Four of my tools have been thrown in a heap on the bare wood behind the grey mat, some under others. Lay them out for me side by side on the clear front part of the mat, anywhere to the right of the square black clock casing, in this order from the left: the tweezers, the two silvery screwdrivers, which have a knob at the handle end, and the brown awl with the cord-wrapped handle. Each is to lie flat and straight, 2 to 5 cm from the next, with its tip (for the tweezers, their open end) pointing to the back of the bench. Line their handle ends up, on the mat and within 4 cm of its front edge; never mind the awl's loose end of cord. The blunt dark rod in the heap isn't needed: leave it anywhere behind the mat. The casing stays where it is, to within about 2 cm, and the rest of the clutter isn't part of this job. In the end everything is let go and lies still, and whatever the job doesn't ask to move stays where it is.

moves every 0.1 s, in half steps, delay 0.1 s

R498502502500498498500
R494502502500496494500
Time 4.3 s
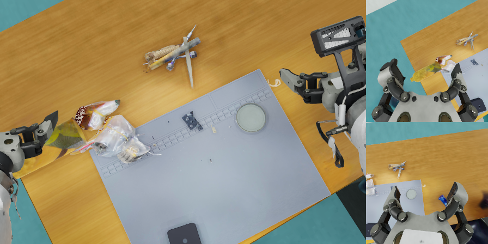C577 R554676321470556577594504534121e589674203 L429675294490556582600506508121e447670176

R488504503499494488495
R484506505499492486495
R473510510500486478490
R467514512498480472492
R463514513498478470488
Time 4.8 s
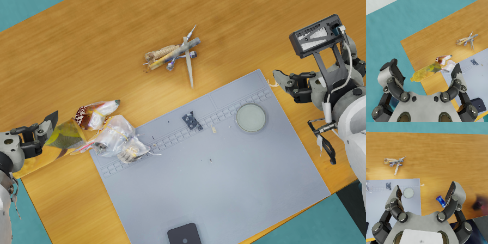C577 R549679322472561574591491541112e590674208 L429675294490556582600506508121e447670176

R465514516498478468492
R463514515498476468488
R463512515498476470492
R463514515498476470488
R463514515498476470492
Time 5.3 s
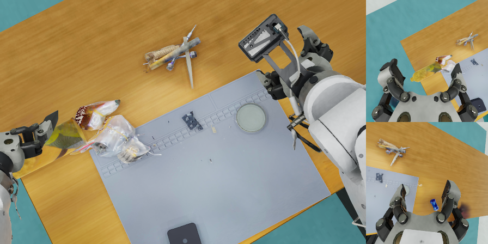C577 R540684325476570567574469559094e592672220 L429675294490556582600506508121e447670176

R463514513496474470489
R465512516496474472492
R465512518496474472488
R463514515496474472492
R461512513496474474488
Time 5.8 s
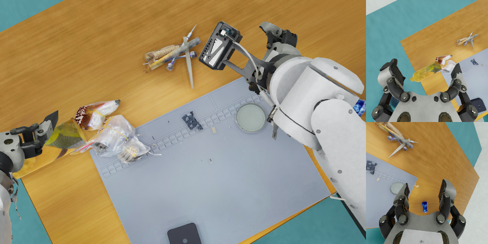C577 R531689328481579559548455575077e589668233 L429675294490556582600506508121e447670176

R461512513494474474492
R461512515494472475488
R461512515494472475492e484470553
R463514515494472475488e488466555
R465512518496470476492
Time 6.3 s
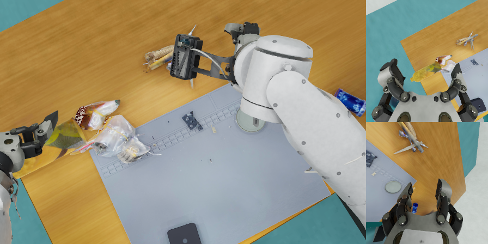C577 R521694330487586549516453587059e584663245 L429675294490556582600506508121e447670176

R467512518494470475469
R461512513492470477472
R461512513492470477484e480448557
R461512513492470477500e482440559
R470510522496470476500
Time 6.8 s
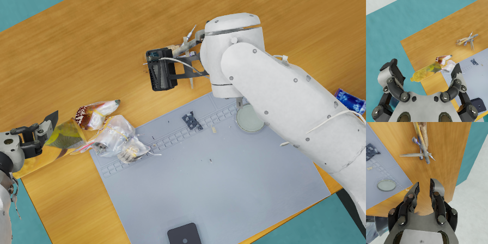C577 R512699332493592539482460590026e578654257 L429675294490556582600506508121e447670176

R468514522493472479500
R477508510495482490500
R487510509498490494500e492462526
R491518511498492494500e496460528
R501516516501492492500
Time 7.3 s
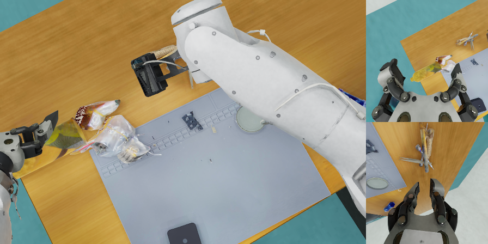C577 R506703334496594534461467586026e572644265 L429675294490556582600506508121e447670176

R499512514500494494500
R494512506498494496500
R492512505498496496500e489468517
R494510506498496496500e489464519
R499506514500494494500
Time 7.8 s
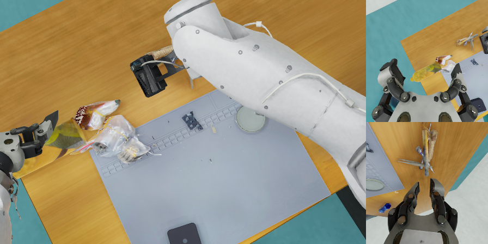C577 R505707336498595532456470585026e569638268 L429675294490556582600506508121e447670176

R497506508
R498502502
Re500486506
Re502486506
R504496504
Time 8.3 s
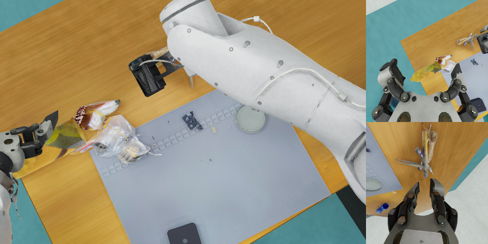C577 R505708337499595532454471584026e567635269 L429675294490556582600506508121e447670176

R504498504
hold
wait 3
R501520508
R503540516
R503550516
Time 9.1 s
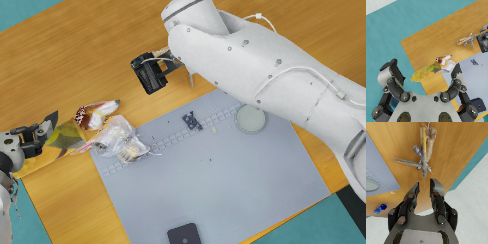C577 R505711339499595532454471584026e566634270 L429675294490556582600506508121e447670176

R501550516
R499540512e458488495
R499530508e462488495
R499516510
R499516508
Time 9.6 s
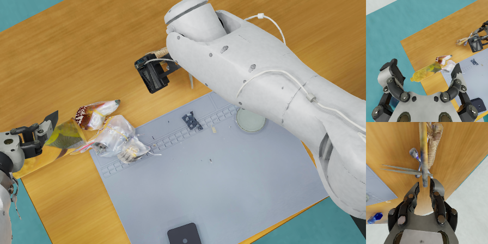C577 R506721342499595532454471584026e557633268 L429675294490556582600506508121e447670176

R496514504
R498512502
R496508498500498498474
R498504496500498498474
R498502496500500500487
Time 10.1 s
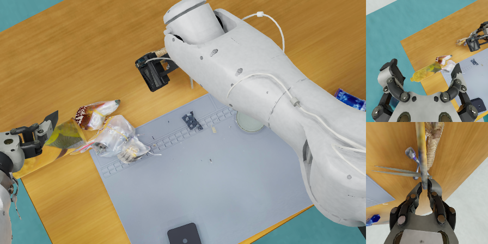C577 R506723344500595533454471584013e552633266 L429675294490556582600506508121e447670176

R498502496500500500488
R500504498498500500488
R498504498498500502488
R498490498
R496478496
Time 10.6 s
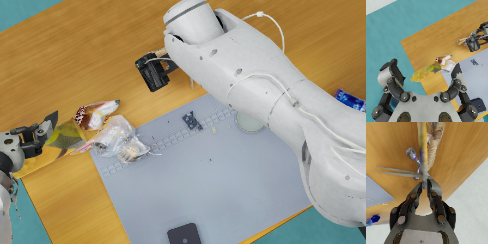C577 R506723344500595532453471584013e552632267 L429675294490556582600506508121e447670176

R498458500
R500446500
R498464502
R498488502e507484509
Re500488504
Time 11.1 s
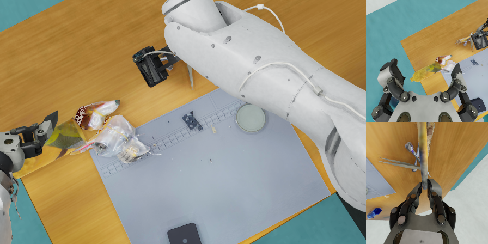C577 R505715343499595532454471584013e559630270 L429675294490556582600506508121e447670176

R504496504
hold
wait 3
R520500501498500504490
R538500501495500510490
R564500505493502514490
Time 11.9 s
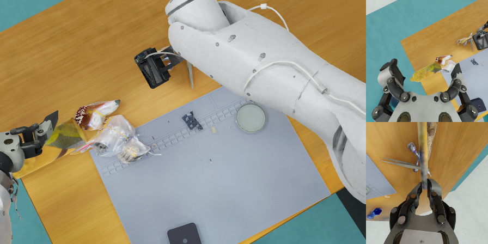C577 R507715343497595531453472584013e563629271 L429675294490556582600506508121e447670176

R574498505493502516490
R578498505493502518490
R578500505493502518490e584476504
R580500506491502517490e574472501
R584498506493500514490
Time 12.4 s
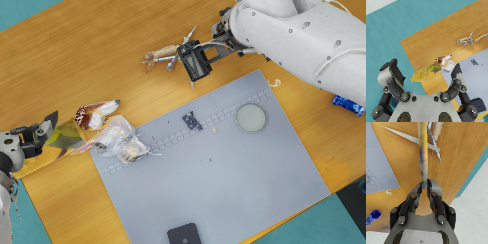C577 R523715343482595524458471586013e584627273 L429675294490556582600506508121e447670176

R562498504495502508490
R544518501495502508490
R530532498495500510490
R538538499496502506490e504500498
R530530498e498496502
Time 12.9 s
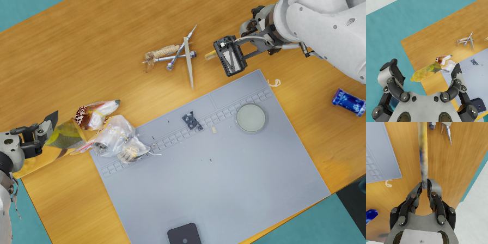C577 R536718344473594520461471588013e593625272 L429675294490556582600506508121e447670176

R518524501
R504520502
R498522498
R496522496
R496516498
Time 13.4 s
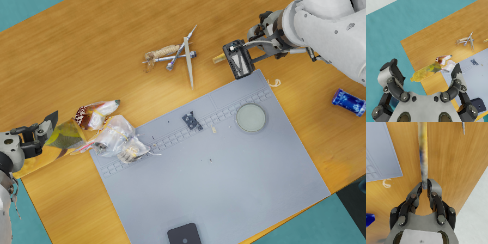C577 R539723344473594519462471588013e592626272 L429675294490556582600506508121e447670176

R496516498
R498516498
R498518496
R498512496498498502514
R496506496498498502512
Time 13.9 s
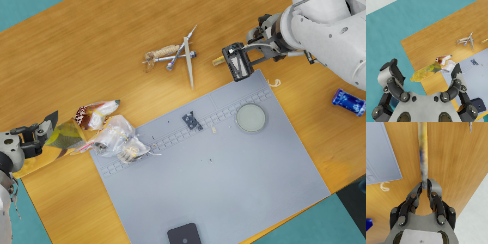C577 R539726344472594519462471588013e589628272 L429675294490556582600506508121e447670176

R500504498500500500509
R498504498
R498504498e494494504
R498502498e494494504
hold
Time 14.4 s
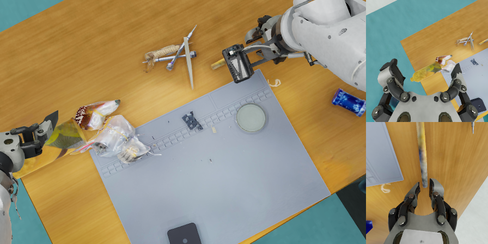C577 R539727344472594519462471588023e589628272 L429675294490556582600506508121e447670176

hold
hold
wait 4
R500480498
R500460498
R492432499502492496500
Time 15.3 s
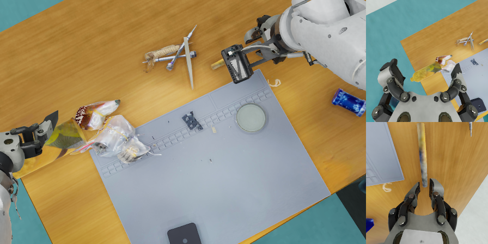C577 R539725343472594518461472588023e590626272 L429675294490556582600506508121e447670176

R484418499504484494500
R470442496509474493500
R469474492511468489500
R467494484507466486500
R461496483507466486500e465472514
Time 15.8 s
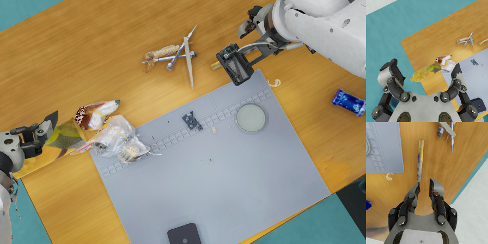C577 R534713341476595518442471576023e592617274 L429675294490556582600506508121e447670176

R463496485507466486500e463470511
R465494485507466484500
R463494487507466486500
R461496485507466486500
R463496487507466486500
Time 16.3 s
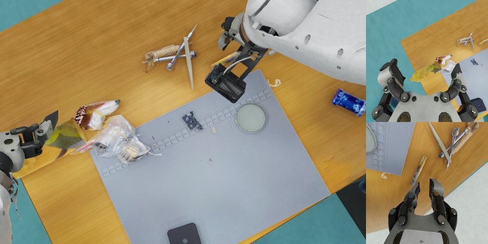C577 R526713337483597518419476553023e583612276 L429675294490556582600506508121e447670176

R461496485505466488500
R463496487505466486500
R465496487507466486500e450476502
R463496487505466486500
R467494488505466486500
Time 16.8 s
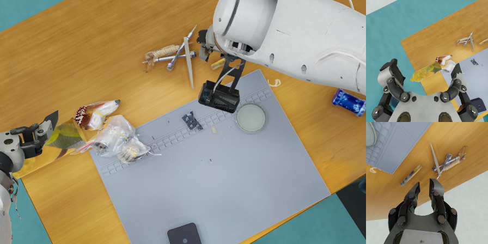C577 R517712334488598518404484525023e573608277 L429675294490556582600506508121e447670176

R467494490505468488500
R473496490503474490500
R476496494503478492500
R486498499502488494500
R490500499502492496500
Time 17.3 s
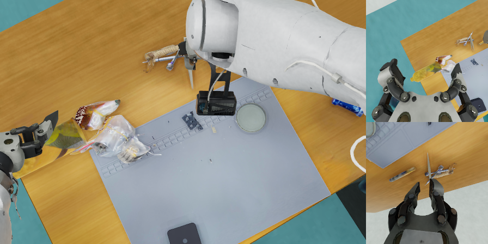C577 R511711331493598518400492501023e564605276 L429675294490556582600506508121e447670176

R490502497500490496500
R488504497500488494500
R486504499502486494500
R484506495500486496500
R490506495500492496500
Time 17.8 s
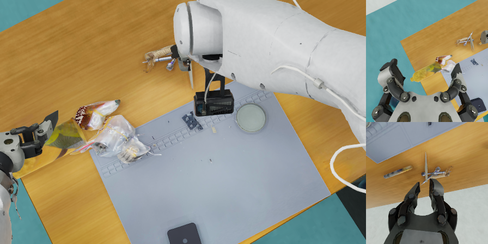C577 R508711331495598519401497490023e560605275 L429675294490556582600506508121e447670176

R496504498
R500502498
hold
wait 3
R502522504
R499542508
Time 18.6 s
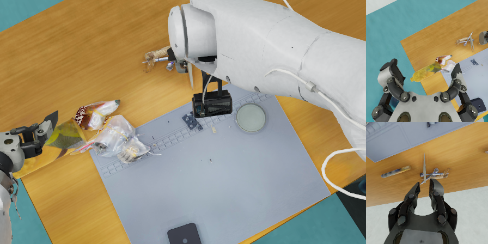C577 R507712331496598519401498488023e557607274 L429675294490556582600506508121e447670176

R498556506
R496558506
R496546504
R496534502
R496524504
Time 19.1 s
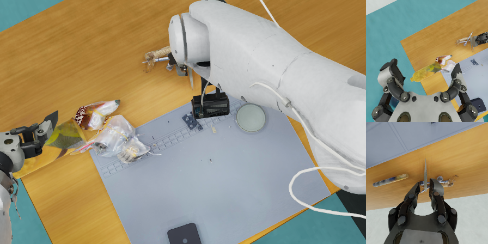C577 R507724333496598519401498488023e553618272 L429675294490556582600506508121e447670176

R498522502
R498516502
R498512500
R498506500500500502477
R498504498498500502477
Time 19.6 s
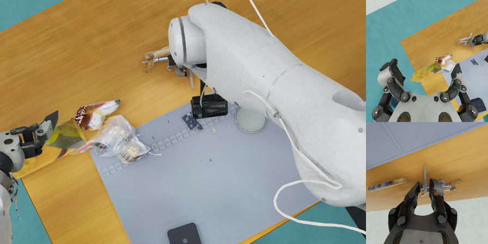C577 R507728334496598519401498488018e550624269 L429675294490556582600506508121e447670176

R498502500498500500489
R498500500500500500492
R496502498500500500492
R498500498500500502492
R500488500
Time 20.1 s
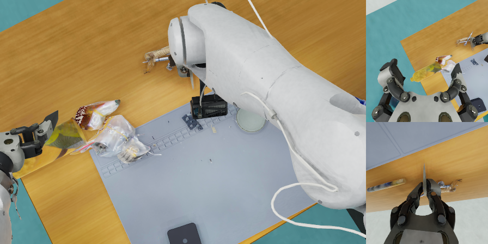C577 R506728334496598519401498488009e550624269 L429675294490556582600506508121e447670176

R500478498
R500456502
R498442504
R498460506
R500484506
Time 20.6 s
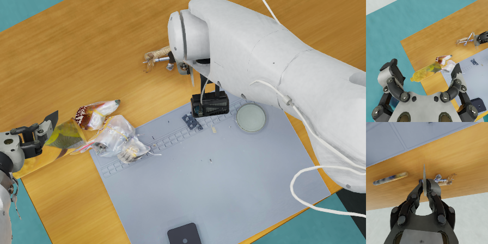C577 R506720333495598519401498488009e553616272 L429675294490556582600506508121e447670176

hold
hold
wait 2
R500494494498508500492
R501490488498514502492
R502482478496522504492
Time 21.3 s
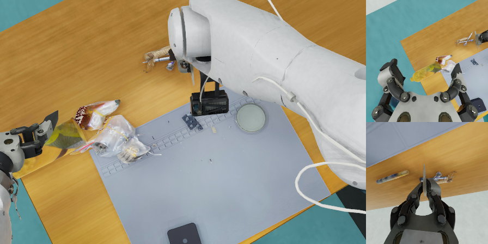C577 R507719333496598518400497492009e555614273 L429675294490556582600506508121e447670176

R506476470494530506492
R506474468493534508492
R506476466494536506492
R507484464494536506492
R505490462493536508492
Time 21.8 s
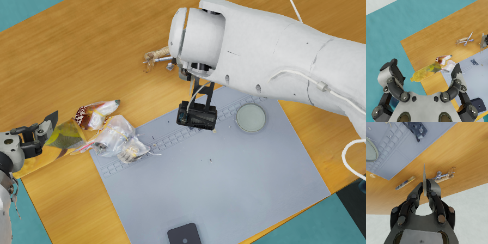C577 R508714325497599515403494522009e563609276 L429675294490556582600506508121e447670176

R507498462492536505492e526496504
R507504460492536505492e518494503
R508502467496536502492
R509500465494536504492
R507502460494536506492
